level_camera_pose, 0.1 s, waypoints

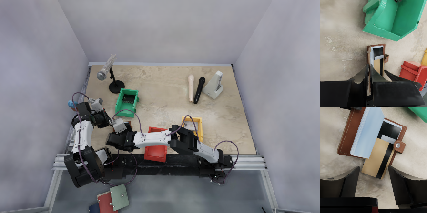R -204 935 301, -33 72 61, 87 -2 49, 68. L -279 885 380, 35 77 53, 87 -48 11, 2. Camera 962, 1 87 48, 100 -1 0
R449734325467572561587498549068 L430721345535577553587452511002

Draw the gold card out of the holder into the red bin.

R450735325467573560586498550052 L431722344535578552587452512000
